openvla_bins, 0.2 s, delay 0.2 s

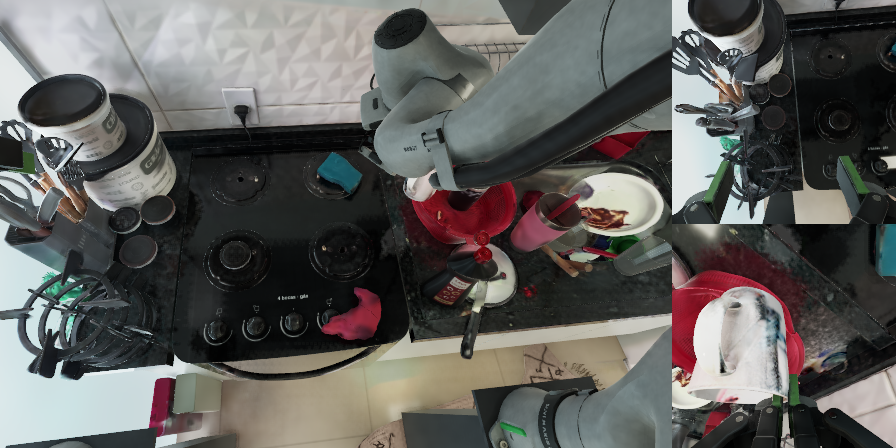R 181 -158 750, 29 27 92, -72 -57 40, 8. L -389 -65 381, -9 -1 100, 100 -3 9, 91. Camera 790, 5 -48 -88

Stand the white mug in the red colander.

152 130 132 146 145 126 0 128 128 128 128 128 128 255
